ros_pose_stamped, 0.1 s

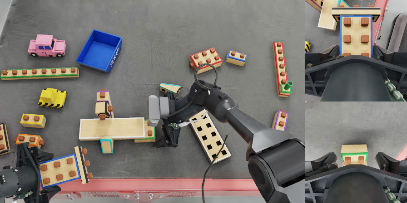R 323 -57 45, -2 50 -87, -100 0 3, 83. L 181 222 102, 35 -39 -85, -93 -24 -27, 63. Camera -6 -4 840, 46 -5 -88, -4 -100 3
right_pose: {position: {x: 0.3231, y: -0.0571, z: 0.0448}, orientation: {x: -0.680, y: 0.687, z: 0.190, w: 0.173}}
right_gripper: {position: 0.0830}
left_pose: {position: {x: 0.1808, y: 0.2224, z: 0.1020}, orientation: {x: 0.740, y: -0.615, z: 0.268, w: 0.042}}
left_gripper: {position: 0.0633}

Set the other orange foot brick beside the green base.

right_pose: {position: {x: 0.3290, y: -0.0897, z: 0.0572}, orientation: {x: -0.618, y: 0.749, z: 0.168, w: 0.171}}
right_gripper: {position: 0.0850}
left_pose: {position: {x: 0.1703, y: 0.2127, z: 0.1075}, orientation: {x: 0.720, y: -0.629, z: 0.292, w: 0.021}}
left_gripper: {position: 0.0222}
